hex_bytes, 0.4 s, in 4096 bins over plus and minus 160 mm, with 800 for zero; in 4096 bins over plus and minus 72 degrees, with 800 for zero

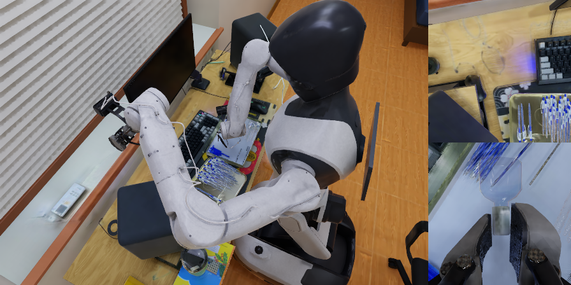R 70 1056 791, -3 80 61, 98 -9 17, 13. L -295 693 509, -49 82 31, 55 0 84, 120. Camera 1132, 0 83 56, 100 1 0

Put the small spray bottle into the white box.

65777984B82D7F07F1F0A800800800800800800000
